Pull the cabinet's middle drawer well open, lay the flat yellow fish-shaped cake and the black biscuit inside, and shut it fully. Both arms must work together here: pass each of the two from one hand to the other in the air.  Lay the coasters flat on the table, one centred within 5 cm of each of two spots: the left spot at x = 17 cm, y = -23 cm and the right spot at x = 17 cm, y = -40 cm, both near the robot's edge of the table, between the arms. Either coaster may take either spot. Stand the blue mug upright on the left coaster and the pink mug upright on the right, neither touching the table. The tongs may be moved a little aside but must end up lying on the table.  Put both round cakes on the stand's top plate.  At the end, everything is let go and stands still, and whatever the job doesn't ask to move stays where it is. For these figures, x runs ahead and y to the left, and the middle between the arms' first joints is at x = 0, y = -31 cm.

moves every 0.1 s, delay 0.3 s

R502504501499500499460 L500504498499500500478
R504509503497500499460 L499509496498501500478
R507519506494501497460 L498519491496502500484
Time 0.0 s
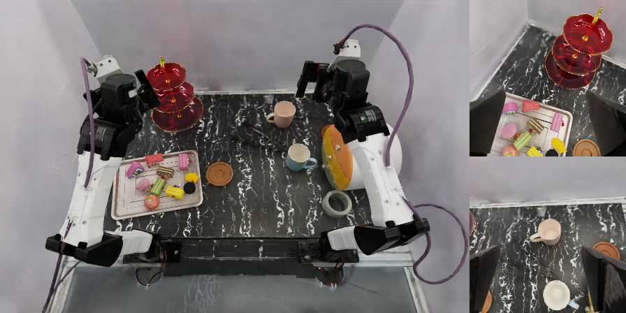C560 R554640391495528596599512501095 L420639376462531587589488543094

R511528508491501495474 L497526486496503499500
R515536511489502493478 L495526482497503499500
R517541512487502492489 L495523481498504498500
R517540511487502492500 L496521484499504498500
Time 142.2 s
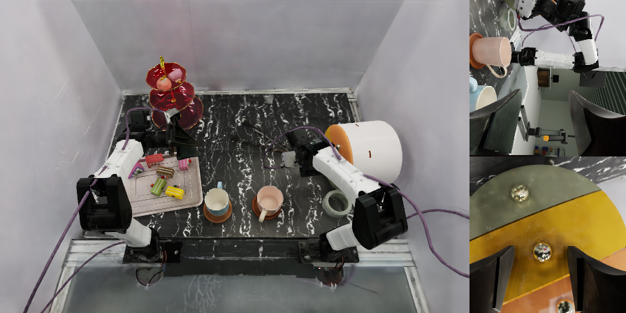C560 R576708366546579541489460591061 L463680362599507508507400503054

hold
R497497499
R492495499
R484492498
R478489497
R474487498
R480491500
R483495499499503501500
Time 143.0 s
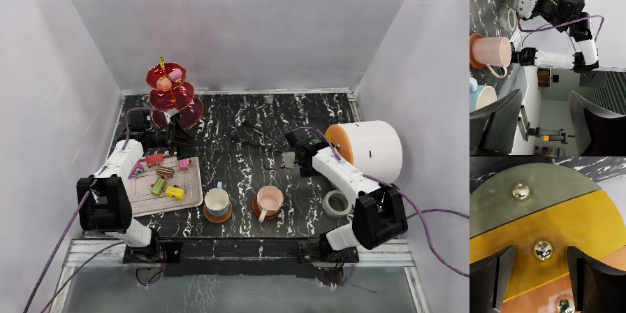C560 R575707366547578541488460591061 L463680362599507508507400503054

R485497498499503501500
R483496500
R483496500
R484496500
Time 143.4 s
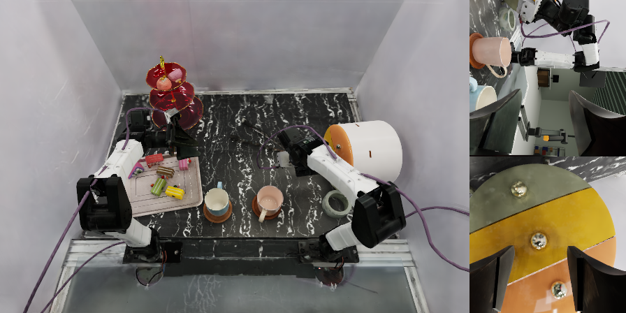C560 R571704365548578541487460591061 L463680362599507508507400503054

R484496500
R483496500
R486497500
R489499500
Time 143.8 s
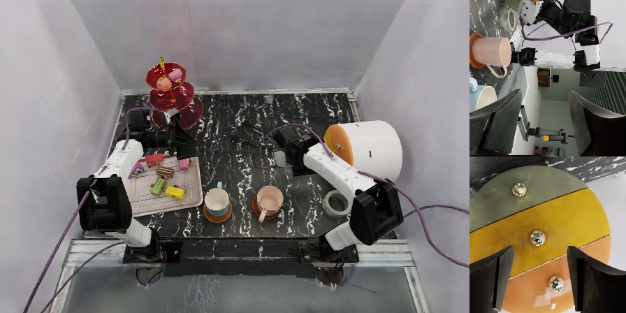C560 R568703365547578541488459590061 L463680362599507508507400503054

R491500500
R491500501
R491500502
R491500502
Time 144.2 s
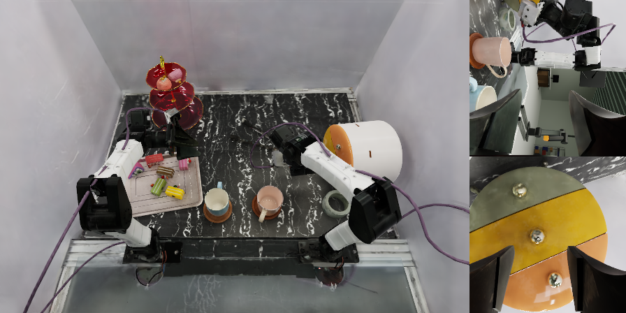C560 R566702365548578541488459591061 L463680362599507508507400503054

R492500502
R495501500
R498501499
hold
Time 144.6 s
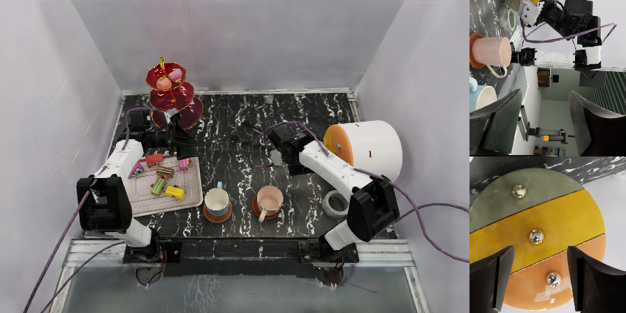C560 R565702365548578541489459591061 L463680362599507508507400503054

hold
hold
hold
hold
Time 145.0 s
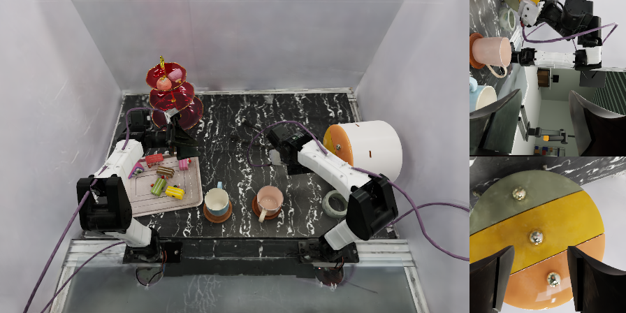C560 R564702365548578541490459591061 L463680362599507508507400503054

hold
hold
hold
hold
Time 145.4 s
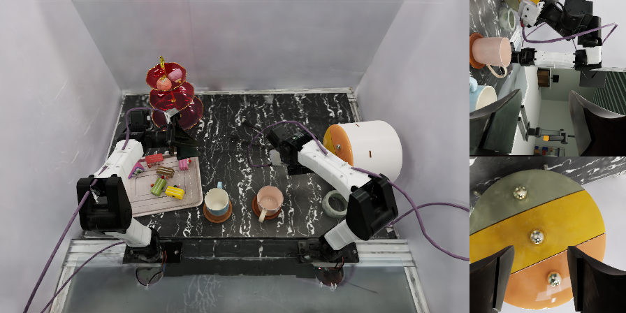C560 R564702365548578541490459591061 L463680362599507508507400503054

hold
hold
hold
hold
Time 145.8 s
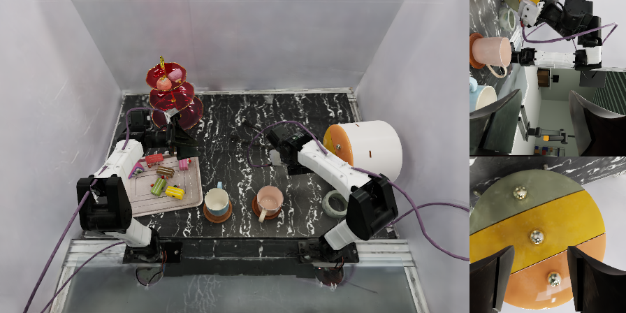C560 R564702365548578541490459591061 L463680362599507508507400503054

hold
hold
hold
hold
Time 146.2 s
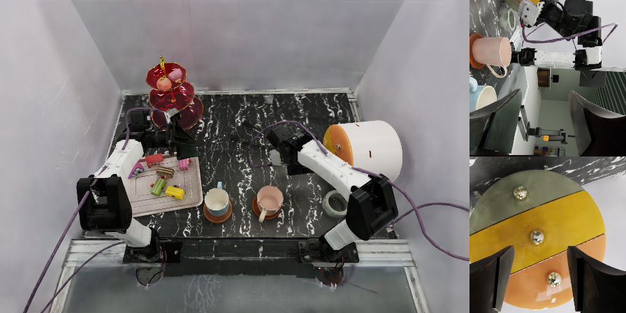C560 R564702365548578540490459591061 L463680362599507508507400503054

done
